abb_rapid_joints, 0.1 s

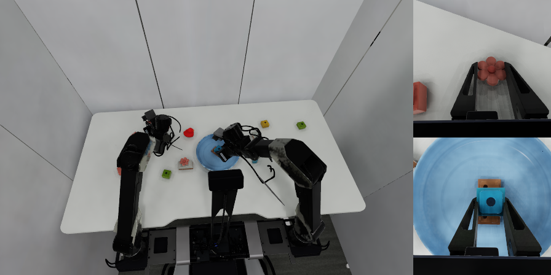R joints 38 114 -66 2 5 -5, 348 -38 37, 45 46 -76, 71 -70 0, 31. L joints -17 134 -70 -38 42 -20, 545 286 23, 82 46 -34, 49 -87 1, 37. Camera -151 44 878, 56 -3 -83, -7 -100 -1
T_ROB_R: MoveAbsJ [38.3,113.9,-66.1,2.2,4.8,-5.4], vmax, fine, tool0;
T_ROB_R: g_MoveTo 31.1;
T_ROB_L: MoveAbsJ [-17.1,133.9,-69.6,-38.2,42.2,-19.8], vmax, fine, tool0;
T_ROB_L: g_MoveTo 36.8;

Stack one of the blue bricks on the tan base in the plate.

T_ROB_R: MoveAbsJ [38.3,114.5,-65.2,1.0,4.8,-5.3], vmax, fine, tool0;
T_ROB_R: g_MoveTo 17.9;
T_ROB_L: g_MoveTo 22.6;
